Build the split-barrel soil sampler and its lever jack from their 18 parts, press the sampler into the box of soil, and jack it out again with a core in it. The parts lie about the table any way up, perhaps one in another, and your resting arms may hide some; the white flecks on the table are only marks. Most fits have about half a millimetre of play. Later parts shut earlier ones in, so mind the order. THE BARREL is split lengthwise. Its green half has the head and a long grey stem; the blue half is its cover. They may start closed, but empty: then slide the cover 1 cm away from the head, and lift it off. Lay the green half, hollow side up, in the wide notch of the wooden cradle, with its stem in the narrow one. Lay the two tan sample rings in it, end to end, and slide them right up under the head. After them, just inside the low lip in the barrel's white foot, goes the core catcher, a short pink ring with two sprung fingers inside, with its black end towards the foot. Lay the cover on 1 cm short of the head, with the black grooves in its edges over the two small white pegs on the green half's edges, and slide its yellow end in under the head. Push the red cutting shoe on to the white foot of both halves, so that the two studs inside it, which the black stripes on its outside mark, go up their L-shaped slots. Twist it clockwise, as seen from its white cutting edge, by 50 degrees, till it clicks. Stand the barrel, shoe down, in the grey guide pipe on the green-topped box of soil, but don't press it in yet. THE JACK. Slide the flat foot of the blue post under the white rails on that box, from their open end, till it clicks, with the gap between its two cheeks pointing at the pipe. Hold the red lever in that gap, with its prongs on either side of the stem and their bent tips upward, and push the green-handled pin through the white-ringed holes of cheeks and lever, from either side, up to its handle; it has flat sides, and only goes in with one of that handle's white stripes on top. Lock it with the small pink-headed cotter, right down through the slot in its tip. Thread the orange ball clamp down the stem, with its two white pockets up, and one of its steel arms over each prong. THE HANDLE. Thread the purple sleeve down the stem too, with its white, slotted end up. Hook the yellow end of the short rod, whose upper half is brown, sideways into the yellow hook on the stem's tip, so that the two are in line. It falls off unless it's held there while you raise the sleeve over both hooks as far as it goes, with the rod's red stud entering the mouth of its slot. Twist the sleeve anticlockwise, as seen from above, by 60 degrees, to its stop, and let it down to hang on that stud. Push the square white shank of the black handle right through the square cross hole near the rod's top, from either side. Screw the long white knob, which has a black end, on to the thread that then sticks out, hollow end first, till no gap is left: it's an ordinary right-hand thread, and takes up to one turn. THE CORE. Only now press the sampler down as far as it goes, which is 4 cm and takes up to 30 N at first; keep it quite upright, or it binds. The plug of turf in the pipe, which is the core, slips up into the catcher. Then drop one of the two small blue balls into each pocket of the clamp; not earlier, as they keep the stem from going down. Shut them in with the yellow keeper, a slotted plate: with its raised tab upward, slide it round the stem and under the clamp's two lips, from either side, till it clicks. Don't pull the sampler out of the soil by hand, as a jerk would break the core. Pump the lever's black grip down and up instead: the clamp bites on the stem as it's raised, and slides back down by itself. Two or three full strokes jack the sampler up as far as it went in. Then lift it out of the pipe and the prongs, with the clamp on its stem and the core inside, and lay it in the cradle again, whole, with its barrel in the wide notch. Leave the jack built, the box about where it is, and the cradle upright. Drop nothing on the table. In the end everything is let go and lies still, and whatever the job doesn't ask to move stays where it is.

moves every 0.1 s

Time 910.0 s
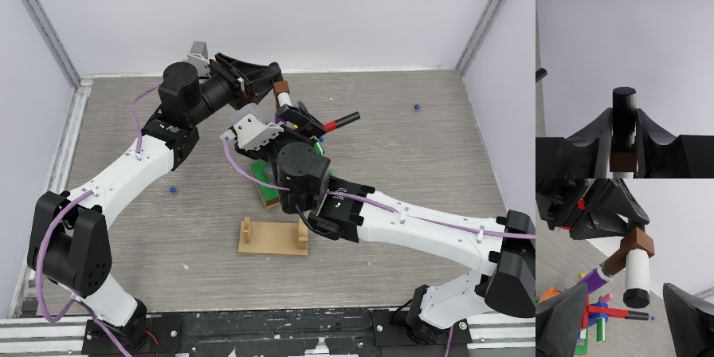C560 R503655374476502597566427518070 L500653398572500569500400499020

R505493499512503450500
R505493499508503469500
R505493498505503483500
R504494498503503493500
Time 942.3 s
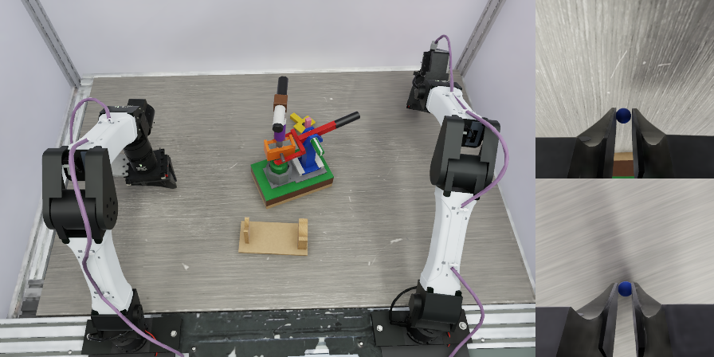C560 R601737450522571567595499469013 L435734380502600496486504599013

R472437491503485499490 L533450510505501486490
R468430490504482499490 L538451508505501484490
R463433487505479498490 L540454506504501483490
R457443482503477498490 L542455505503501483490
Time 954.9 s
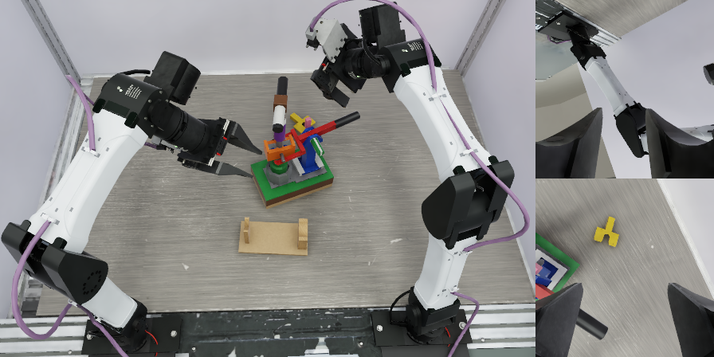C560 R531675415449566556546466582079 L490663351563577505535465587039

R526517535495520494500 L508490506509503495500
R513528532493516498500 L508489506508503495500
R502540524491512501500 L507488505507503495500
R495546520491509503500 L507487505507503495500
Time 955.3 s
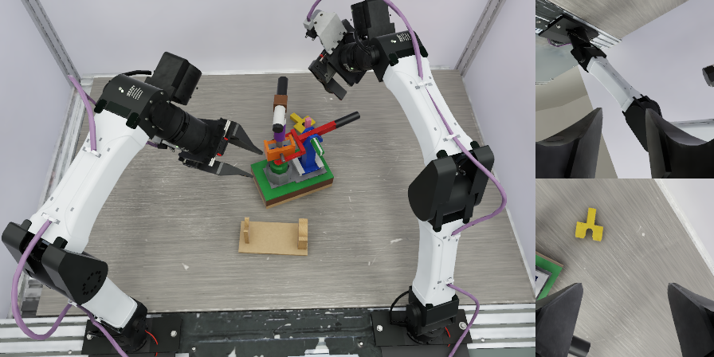C560 R534683425461571558558470576079 L491663351563577507536463586039

R495535515494507503500 L507487504506502495500
R492532517496506504500 L506488503505502495500
R488533520497506505500 L504490502504501496500
R483540522497506506500 L503492501502501497500
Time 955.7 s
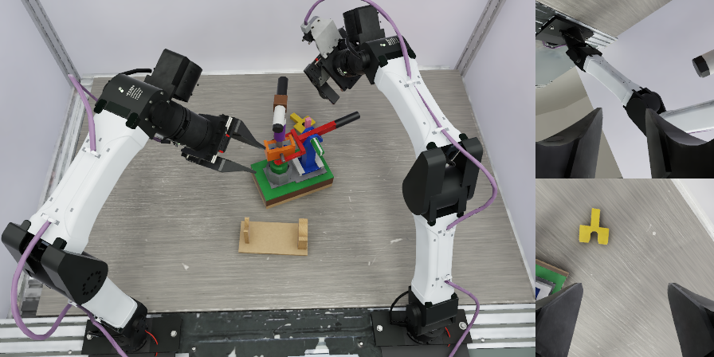C560 R532690427462573557563475574079 L492662353565575509536458583039

R481547521495506506500 L501495499
R480550516493505506500 L500497498
R481547513492505507500
R489545502488506507500
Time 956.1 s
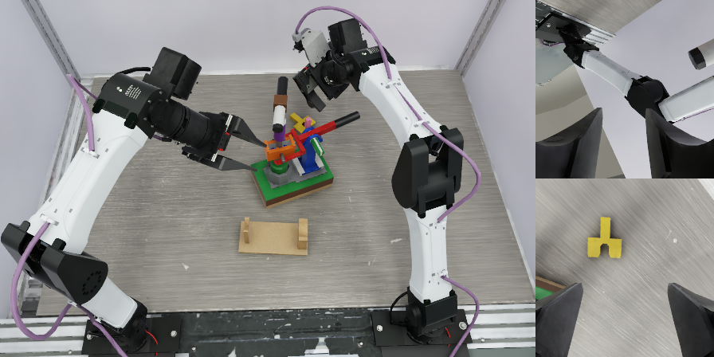C560 R527704431462576553568484572079 L492660353567574510536456583039

R495544492484506507500
R494545491484504506500
R492545494487502505500
R493541497489501503500
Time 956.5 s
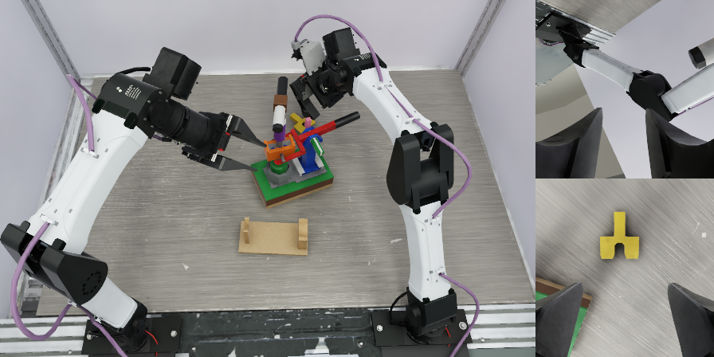C560 R525715429461580546571495570079 L492660353567574510536456582039

R493537501493501502500 L499502499
R492530505496500502500 L499502500
R492525508 L499502500
R492521508 L499502500
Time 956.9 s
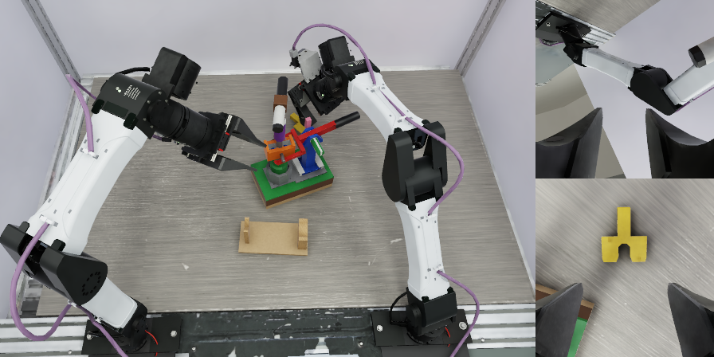C560 R524722430461582542572499569079 L492660352567574510536456582039

R492520507 L500502500
R492517506 L500502499
R492515506 L500502499
R493515506 L500502500
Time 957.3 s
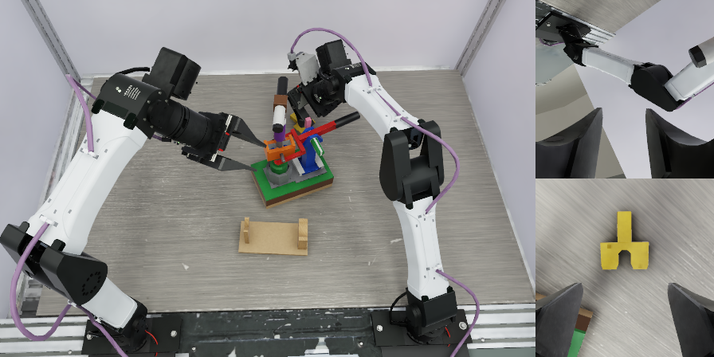C560 R523725431461582543572499569079 L492660352567574510536456582039

R494514505 L499502500
R495516504 L500502500
R494517504
R495515504
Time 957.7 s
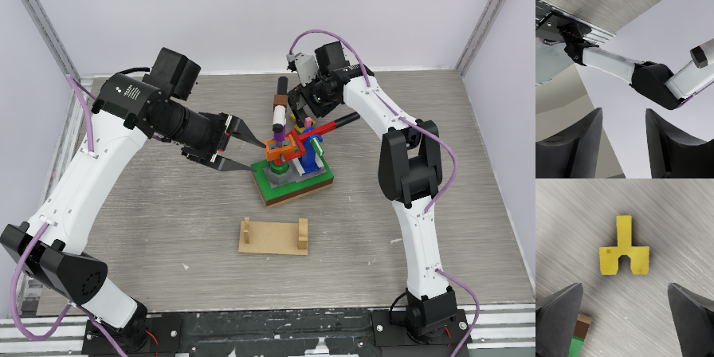C560 R522726431461581543572499569079 L492660352567574510536457583039

R495514503
R496512502
R497510502
R497510502
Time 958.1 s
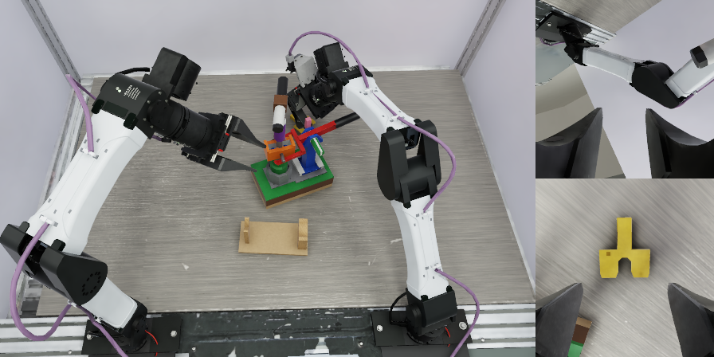C560 R522728432461581543572499569079 L492660352567574510536457583039

R497509501
R497506501
R498501501
R499497501
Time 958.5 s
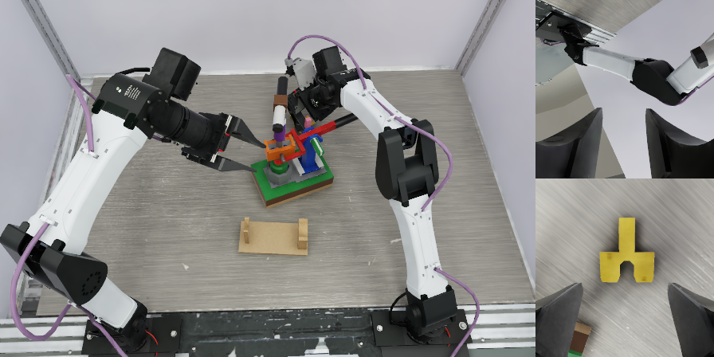C560 R521731432460582541572500570079 L492660352567574510536457583039

R499496501
R500496501
R500497501
R500497501
R500497501
R500497501
R500497501
R500497501
R498498505502500500500
R495499509503500500500
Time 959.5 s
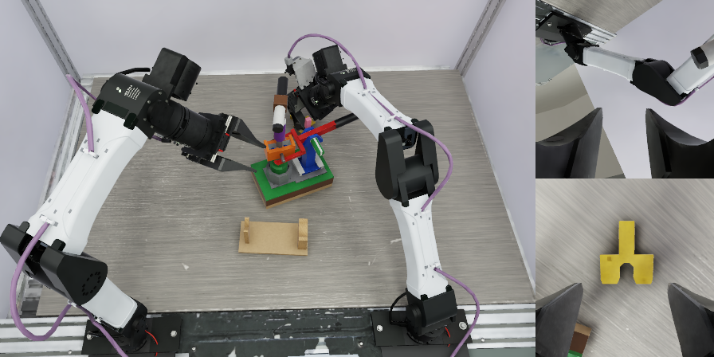C560 R521730432459581542572500570079 L492660352567574510536457583039

R494508510
R494516509
R497522505499500499500
R499523503
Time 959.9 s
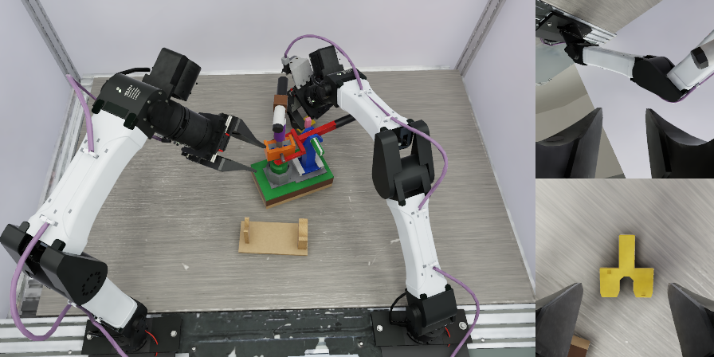C560 R519732434458580543571499570079 L492660352567574510536457583039

R500518503
R499513504499501499500
R499512504
R499511503
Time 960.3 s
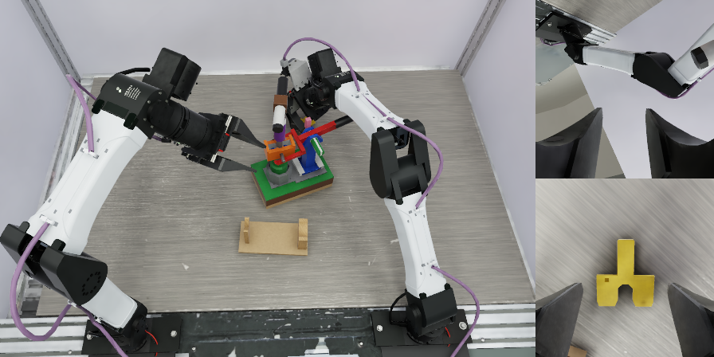C560 R518734435458580543571499570079 L492660352566574510536457583039

R500514500
R500514500
R500513501
R501512501
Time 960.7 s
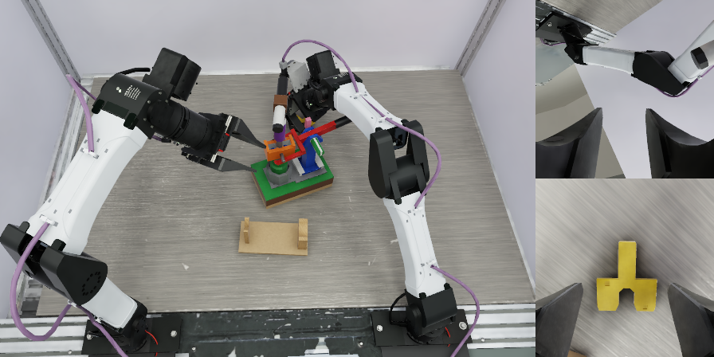C560 R517736435458581542571500571079 L492660352566574510536457583039

R501511500
R501509500
R502508500
R502508499
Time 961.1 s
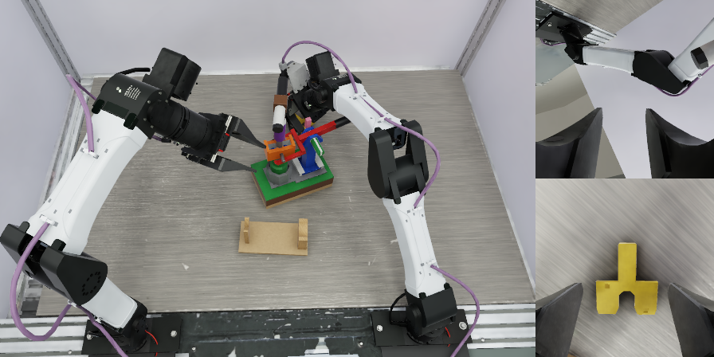C560 R517737436458581542571500570079 L492660352566574510536457583039

R502507499
R502505499
R502504499
R502504498
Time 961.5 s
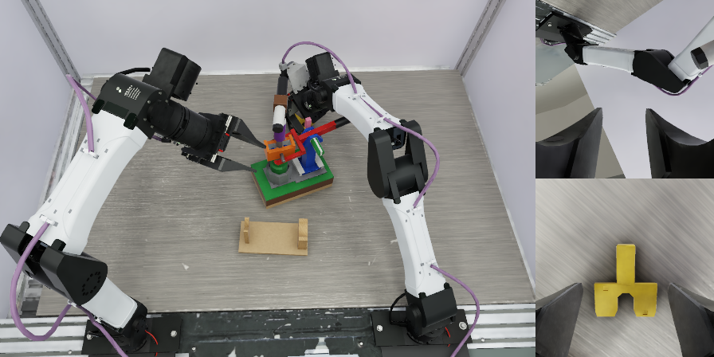C560 R517738436459581543572500570079 L492660352566574510536457583039

R502504498
R501503498
R501502498
hold
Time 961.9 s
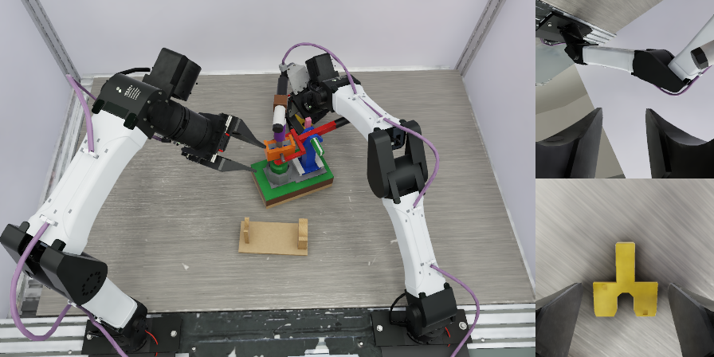C560 R518739436460581542572500570079 L492660352566574510536457583039

R500500499499500500466
R500499499500500500466
R500499500500500500475
R500499500500500500490
